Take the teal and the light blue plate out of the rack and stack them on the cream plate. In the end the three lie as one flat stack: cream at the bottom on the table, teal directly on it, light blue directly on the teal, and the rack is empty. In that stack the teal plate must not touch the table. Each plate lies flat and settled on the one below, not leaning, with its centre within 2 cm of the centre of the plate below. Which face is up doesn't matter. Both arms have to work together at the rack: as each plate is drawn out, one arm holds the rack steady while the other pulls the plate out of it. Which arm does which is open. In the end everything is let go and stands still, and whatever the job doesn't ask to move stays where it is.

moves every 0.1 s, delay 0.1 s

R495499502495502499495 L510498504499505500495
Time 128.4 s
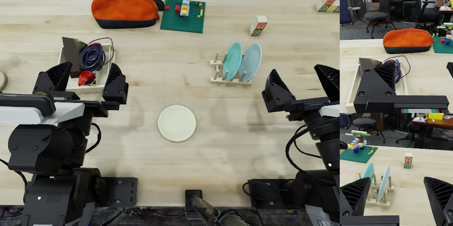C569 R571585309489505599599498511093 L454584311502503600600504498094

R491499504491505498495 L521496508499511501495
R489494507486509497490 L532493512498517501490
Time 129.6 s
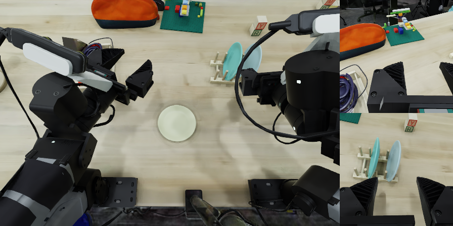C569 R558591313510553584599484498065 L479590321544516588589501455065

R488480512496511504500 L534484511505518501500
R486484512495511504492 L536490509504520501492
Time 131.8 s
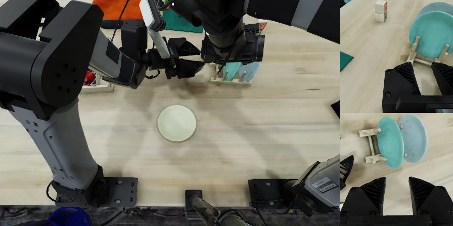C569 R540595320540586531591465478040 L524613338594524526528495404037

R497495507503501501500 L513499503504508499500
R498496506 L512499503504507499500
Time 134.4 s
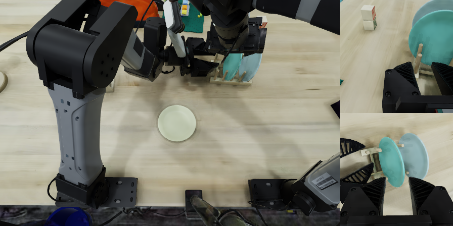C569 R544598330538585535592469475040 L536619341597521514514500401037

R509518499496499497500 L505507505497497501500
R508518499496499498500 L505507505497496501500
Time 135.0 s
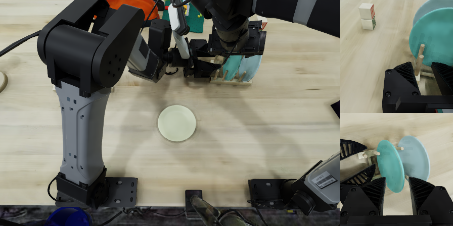C569 R546602331539585534591468475040 L539621341597521514514500401037

R503510496497499498500 L499503504497497501500
R503510495497499498500 L499502504497497501500
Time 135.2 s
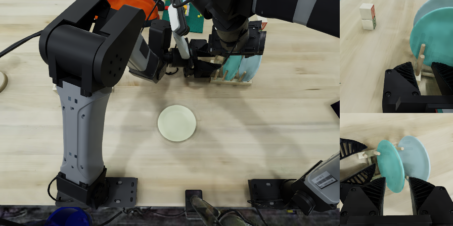C569 R546602331539585535592468475040 L539621341597521514515500401037

R504510496497499498500 L499501504497497501500
R503509496497499499500 L499501504497497500500
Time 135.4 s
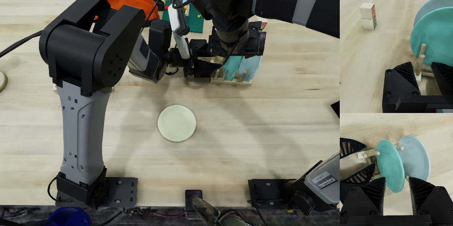C569 R546603331539585534591468476040 L539621342597521515515500401037

R502505498 L499501502
R501502499
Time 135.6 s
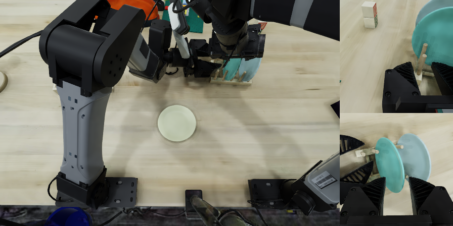C569 R547604330540586533591466477040 L539621342596522516516498401037

hold
hold
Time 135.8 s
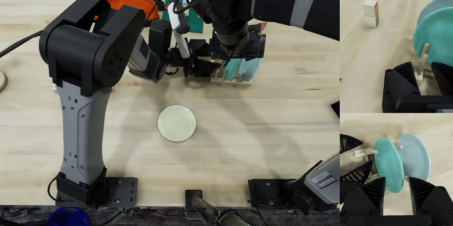C569 R547604330540586533591466477040 L539622343596522516517497402037

hold
hold
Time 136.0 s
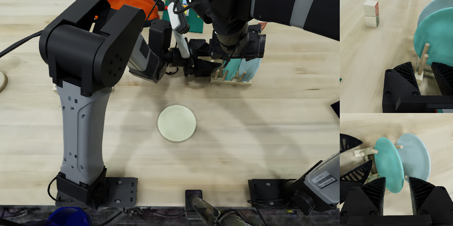C569 R547604330540586533591466477040 L539621343596522517518497402037

hold
hold
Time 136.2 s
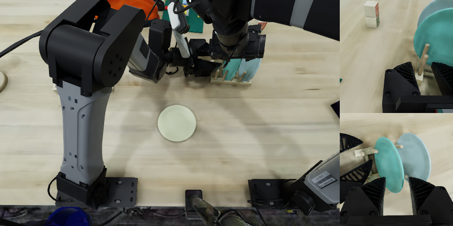C569 R547604330540586532591466477040 L539621343596522517518497402037

R499500500500500500461 L500501499500501501464
R500500500500500500461 L499501499500501501464
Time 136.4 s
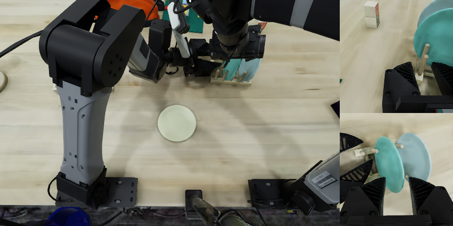C569 R547604330540586532591466477027 L539621343596522517518497402024

R500500500500500500486 L499501499500501500490
L500501499500501500495
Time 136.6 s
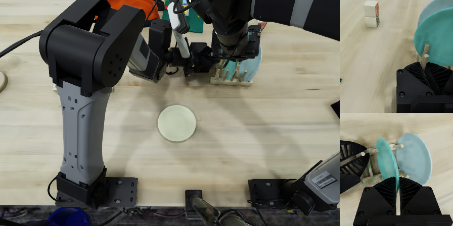C569 R547604330540586532591466477005 L539621343596522517518497402007

L500501499500500500495
L500501499500500500495
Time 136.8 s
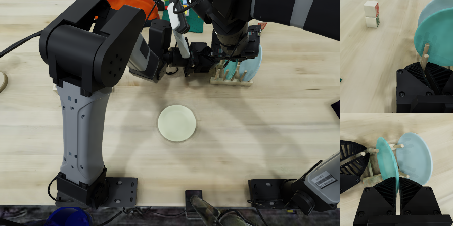C569 R547604330540586532591466477005 L539621343596522517518497402007

R500487499
R500474497
R499474499
R496468504504500502497
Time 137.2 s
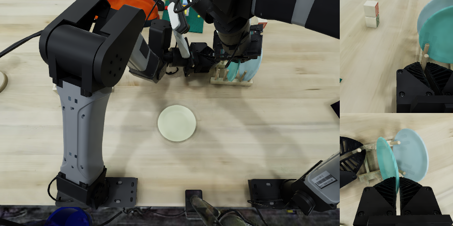C569 R548603328541586530591464478005 L539621343596522517518497402007

R497466502504500502497
R496463503505500502497
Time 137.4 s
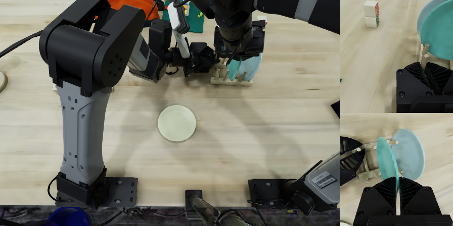C569 R548601328541586529591464478005 L539621343596522517518497402007

R496467503506500502497
R497470503506500502497
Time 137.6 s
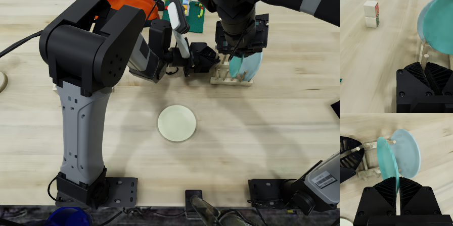C569 R548597328541587529591464478005 L539621343596522517518497402007

R498471502505501502497
R498471503506501502497
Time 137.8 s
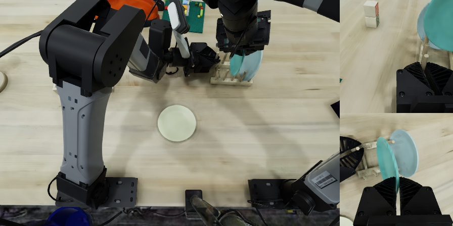C569 R548595328541587529591464479005 L539621343596522517518497402007

R497472504506501503497
R498475502505501502497
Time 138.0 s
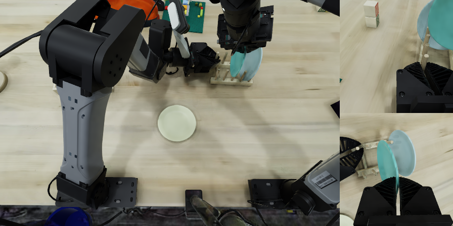C569 R548592328541587529591464478004 L539621343596522517518497402007

R498475502505501502497
R498476502505501502497
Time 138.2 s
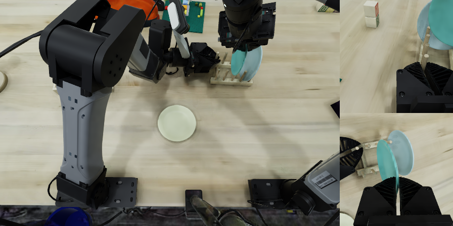C569 R548591328541587529591464478004 L539621343596522517518497402007

R498479502505501502497
R497483502505501502497
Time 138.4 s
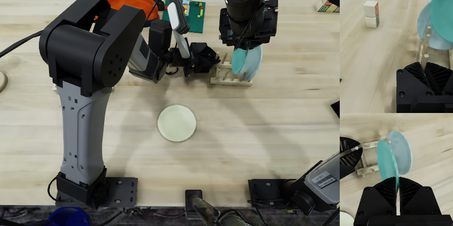C569 R548589328541587529591464478004 L539621343596522517518497402007

R497485502505501502497
R498485502505501502497
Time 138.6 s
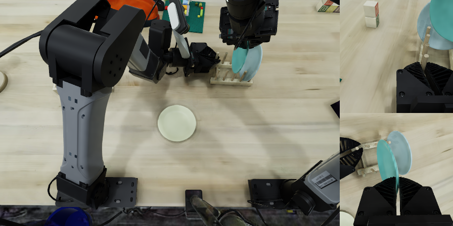C569 R548589328541587529591465478004 L539621343596522517518497402007

R498485502505500502497
R498485501505500502497
R498486501504500501497
R499487500504500501497
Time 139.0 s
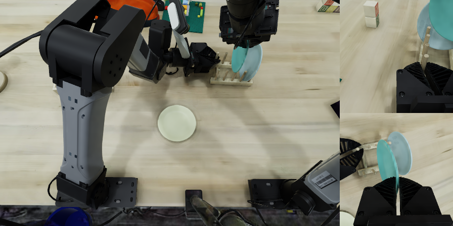C569 R548588328540586530591465478004 L539621343596522517518497402007

R498490500504500501497
R499494499
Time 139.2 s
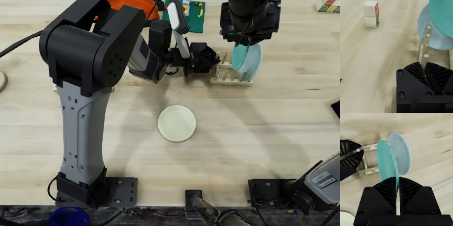C569 R547586328540586531591466477004 L539621343596522517518497402007

R500497499
hold
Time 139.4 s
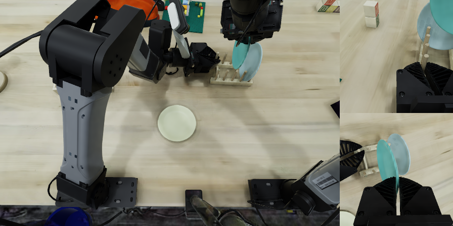C569 R547585328540586533591467476004 L539621343596522517518497402007

hold
hold
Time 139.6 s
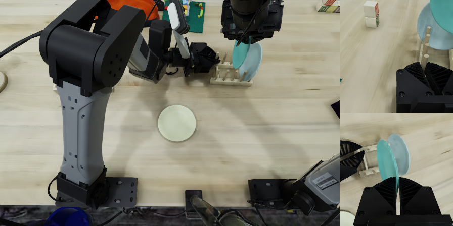C569 R547585328540586533591467476004 L539621343596522517518497402007

R495498494499499506497
R489495487499499511497
R483493479498498518497
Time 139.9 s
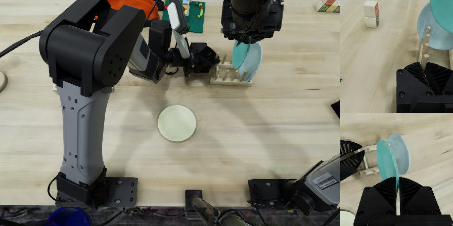C569 R547584328538586533592469476004 L539621343596522517518497402007

R478496473498498523497
R475504470496498526497
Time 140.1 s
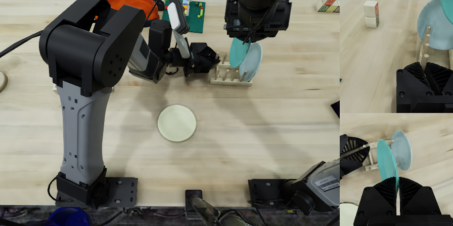C569 R545580325530589535595478476004 L539621343596522517518497402007

R473511468494497526497
R471517467493497526497
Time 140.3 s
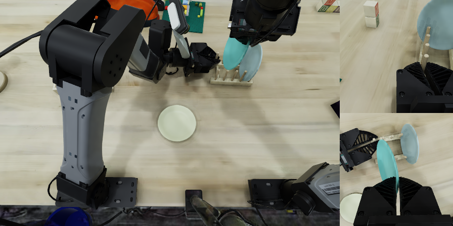C569 R542579321517591537597491477004 L539621343596522517518497402007

R470520467493496527497
R470524466493496527497
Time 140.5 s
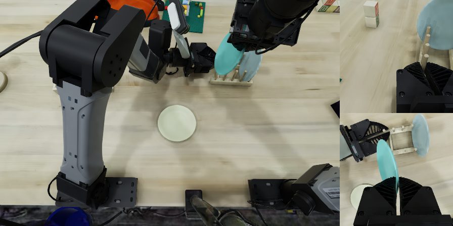C569 R539580317505593537597504478004 L539621343596522517518497402007

R470526465492496527497
R471530464492496526497
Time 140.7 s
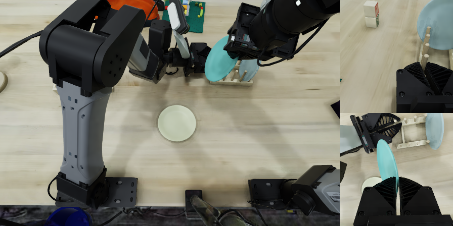C569 R535582313491592538596518479004 L539621343596522517518497402007

R471534464492496527497
R472538464492495526497
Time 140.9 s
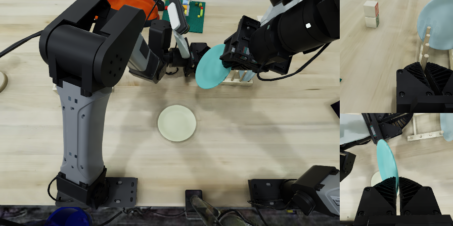C569 R532585309478590538593531480004 L539621343596522517518497402007

R472540463491495526497
R479531470491495518497
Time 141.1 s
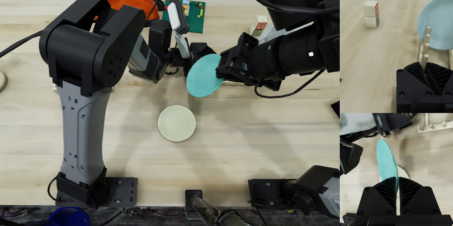C569 R528590305465586538588544481004 L539621343596522517518497402007

R480533470490495517497
R477535473493495519497
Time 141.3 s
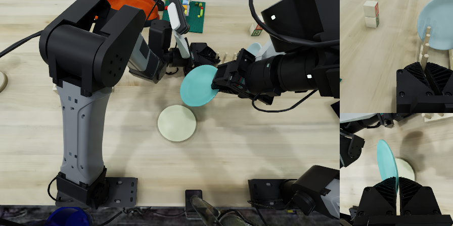C569 R526594301457582536583552481004 L539621343596522517518497402007

R482535472492495516497
R484538469491495515497
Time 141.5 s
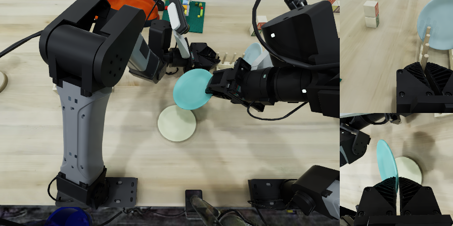C569 R523598299448578536578560482004 L539621343596522517518497402007

R483534474493496515497
R486534473493495514497
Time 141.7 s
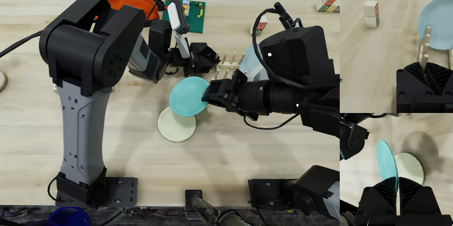C569 R521602297442573536573566483004 L539621343596522517518497402007

R489532474492496511497
R492525479492496507497
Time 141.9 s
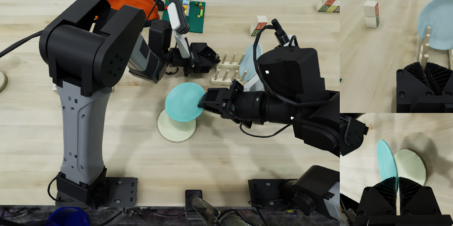C569 R519607294437569536568571483004 L539621343596522517518497402007

R493521481493496506497
R493519484495496506497
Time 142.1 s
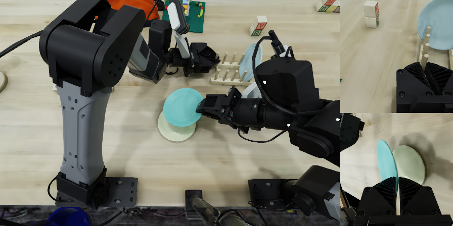C569 R518609293434567534566573482004 L539621343596522517518497402007

R494521483495496505497
R495521483494496504497
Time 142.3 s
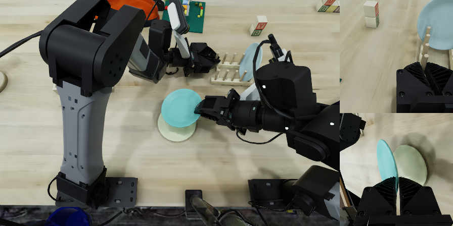C569 R517610292432565535563575482004 L539621343596522517518497402007

R496519485495496504497
R496519485495496503497
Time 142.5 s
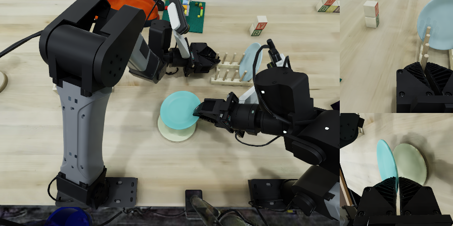C569 R516611291430563535561577482004 L539621343596522517518497402007

R497522484494495503497
R497521484494495502497
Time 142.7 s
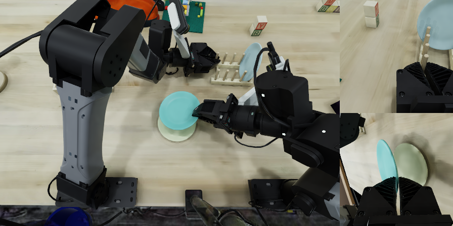C569 R516612291429561535559579483004 L539621343596522517518497402007

R499519485494496500497
R500516486494496500497
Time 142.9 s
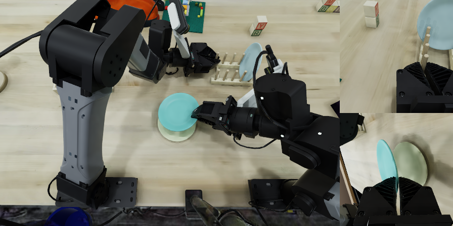C569 R515613290428560534558579483004 L539621343596522517518497402007

R499514488495496500497
R500514489495496500497
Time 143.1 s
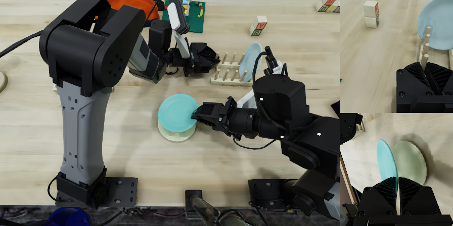C569 R515614290428561534558579482004 L539621343596522517518497402007

R500514489495496500497
R501512490496497499497
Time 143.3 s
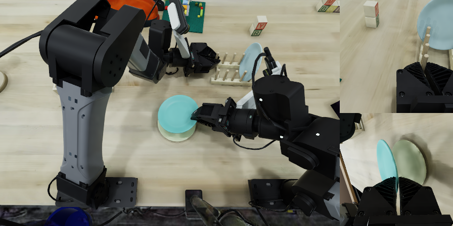C569 R515615289427561532558579482004 L539621343596522517518497402007

R500506495
R500502498
